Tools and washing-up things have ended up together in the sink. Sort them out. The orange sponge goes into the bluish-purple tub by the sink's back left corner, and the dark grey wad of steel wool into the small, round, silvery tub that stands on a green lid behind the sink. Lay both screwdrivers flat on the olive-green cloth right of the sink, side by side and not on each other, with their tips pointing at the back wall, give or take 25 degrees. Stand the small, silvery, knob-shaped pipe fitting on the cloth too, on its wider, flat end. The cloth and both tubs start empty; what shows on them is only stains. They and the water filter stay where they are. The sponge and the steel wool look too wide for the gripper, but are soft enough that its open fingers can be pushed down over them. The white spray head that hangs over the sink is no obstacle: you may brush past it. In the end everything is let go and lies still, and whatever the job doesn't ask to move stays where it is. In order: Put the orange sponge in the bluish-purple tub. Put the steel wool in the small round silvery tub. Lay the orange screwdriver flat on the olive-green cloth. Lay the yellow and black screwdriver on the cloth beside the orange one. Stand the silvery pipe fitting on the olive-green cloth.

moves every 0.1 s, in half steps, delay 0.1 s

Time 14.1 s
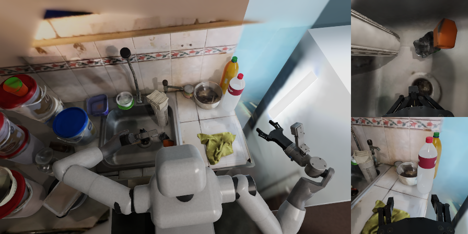C561 R601710356451524584587500550073e604741243 L449799384533582548524541412000e382702300

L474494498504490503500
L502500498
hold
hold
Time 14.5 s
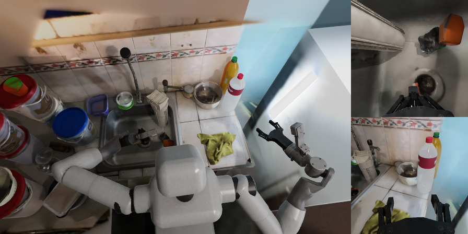C561 R601710356451524584587500550073e604741243 L446798384530581551527544414000e381702299

hold
L509508495498502500540
L520512491498506498540
L526512488498508498540
L524514490496506499540
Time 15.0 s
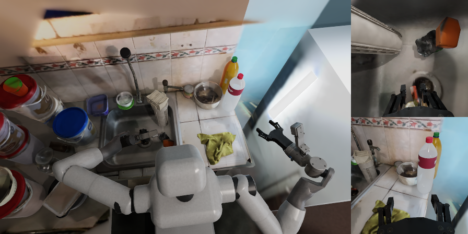C561 R601710356451524584587500550073e604741243 L448799383532581549526543413035e381702300

L526514490498506498531
L526512490498506498518
L517510493498506498505
L521510493498506498500
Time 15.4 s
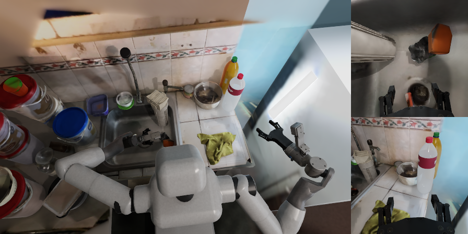C561 R601710356451524584587500550073e604741243 L453801381535581547523541412072e383703303

L522512491498506500500
L526514490498506500500
L526514490498506498500
L526514490498506498500
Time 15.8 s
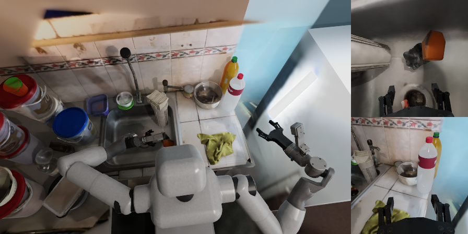C561 R601710356451524584587500550073e604741243 L458804379538581544519540410072e384704305

L524512492498506498500
L519510493498506498500
L517510493498506498500
L522512491498506500500
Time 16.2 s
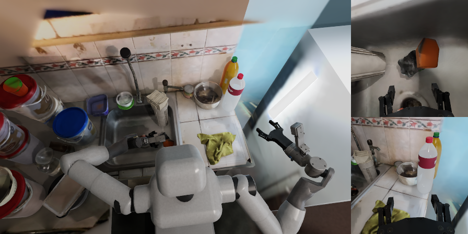C561 R601710356451524584587500550073e604741243 L463806377541581542516538409072e385705308

L524514490498506500500
L526514490498506498500
L524512492498506498500
L521510493498506498500
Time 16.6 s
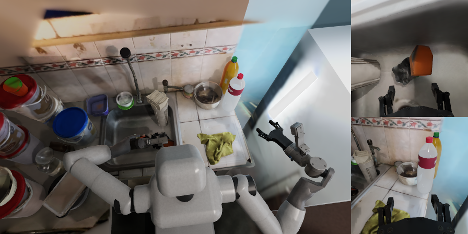C561 R601710356451524584587500550073e604741243 L468808375544581539513537408072e387706310

L519510495498506498500
L511506498
L511506498
L513506496500504500500
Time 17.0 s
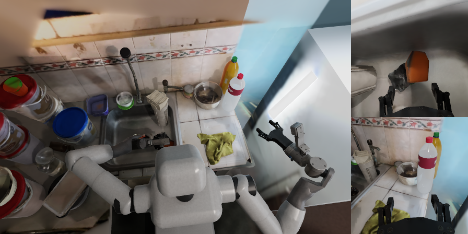C561 R601710356451524584587500550073e604741243 L471810374546581536511536407072e388707312

L515506496
L512506498500504498500
L513506496
L511506498498502500500
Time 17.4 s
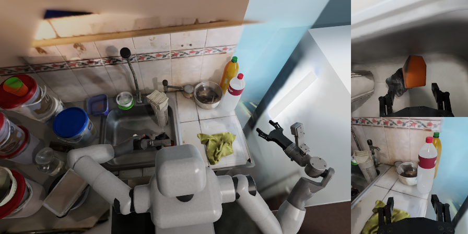C561 R601710356451524584587500550073e604741243 L474811373548581535509535407072e389708313

L511506498
L508504499500502500500
L506504499
L506502501500502498500
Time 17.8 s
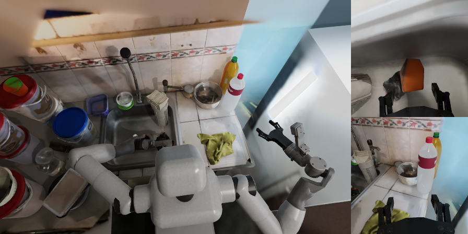C561 R601710356451524584587500550073e604741243 L476812372548581534508534406072e390709314

L508502499
L506504499500502500500
L506504499
L506502501500502500500
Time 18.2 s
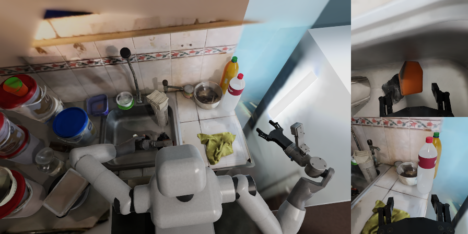C561 R601710356451524584587500550073e604741243 L477812371549581533507534406072e391709315

L506502501
L506502501
L506502499500502500500
L506502501
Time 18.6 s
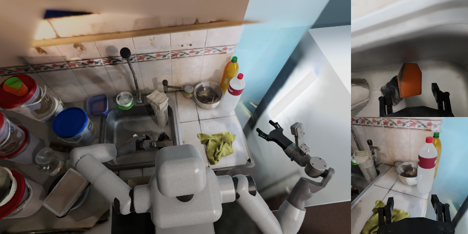C561 R601710356451524584587500550073e604741243 L478813371550581532506534406072e391710316

L506504501500502498500
L506502501
hold
hold
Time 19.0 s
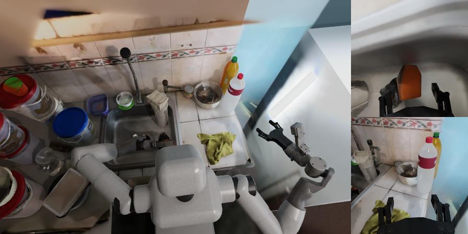C561 R601710356451524584587500550073e604741243 L479813371551580532505534406072e392710316

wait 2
L505510507502502498500
L508520512
L510526514503500496500
L508518512
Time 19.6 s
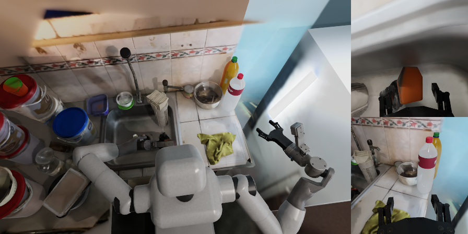C561 R601710356451524584587500550073e604741243 L480816372552579532505535406072e393712317

L504520511
L506520515
L504514511
L503514509
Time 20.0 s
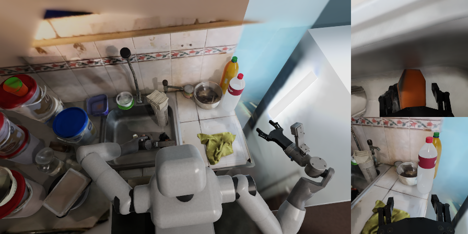C561 R601710356451524584587500550073e604741243 L481820374552579532505535407072e395715319

L504518511
L505516509
L503508505
L501502504
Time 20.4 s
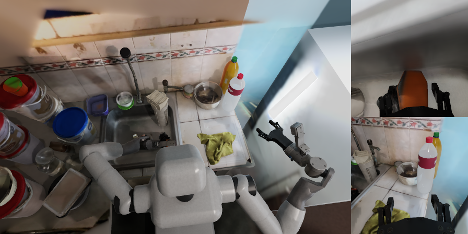C561 R601710356451524584587500550073e604741243 L482822376552579532505535407072e397716321

L500500502500500498460
L500500502500500498460
L500500502500500500460
L498500502500500500460
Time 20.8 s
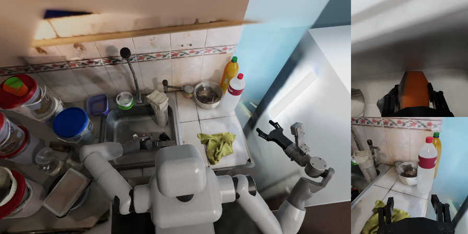C561 R601710356451524584587500550073e604741243 L482823376553578532505535407052e397717321

L500500500500500500460
L500500500500500500460
L498488498
L497476495
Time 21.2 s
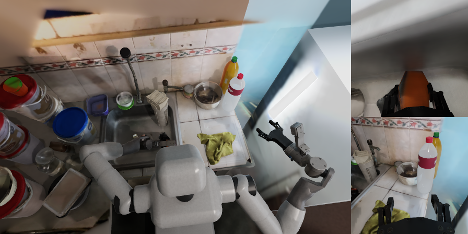C561 R601710356451524584587500550073e604741243 L482822376553578532505535407052e397716321

L497470493
L499476494
L501476494
L499472492
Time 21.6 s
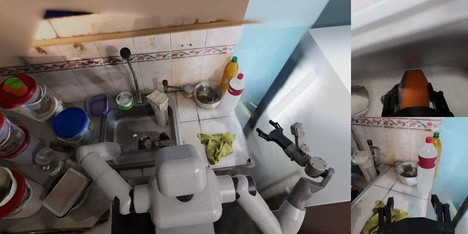C561 R601710356451524584587500550073e604741243 L481818375553579533505535407052e395714319

L499468494
L499476496
L502488498
L502496498
